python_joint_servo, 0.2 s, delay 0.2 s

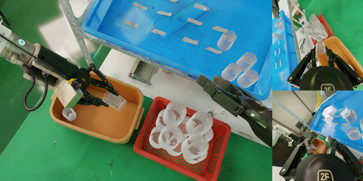R joints 103 -26 -68 81 -36 -47 63, 527 -85 390, 50 82 -29, 54 -55 -63, 69. L joints -131 41 99 -48 41 87 39, 438 146 267, 10 -69 -72, -77 40 -50, 40. Camera 248 -7 886, 36 13 -92, 35 -94 0
right.servo_j([1.797, -0.459, -1.186, 1.416, -0.621, -0.829, 1.107])
right.gripper.move(0.069)
left.servo_j([-2.290, 0.708, 1.734, -0.837, 0.718, 1.516, 0.686])
left.gripper.move(0.040)

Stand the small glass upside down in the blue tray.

right.servo_j([1.329, -0.443, -0.974, 1.411, -0.245, -0.859, 0.664])
right.gripper.move(0.070)
left.servo_j([-2.120, 0.661, 1.646, -0.812, 0.532, 1.519, 0.787])
left.gripper.move(0.000)
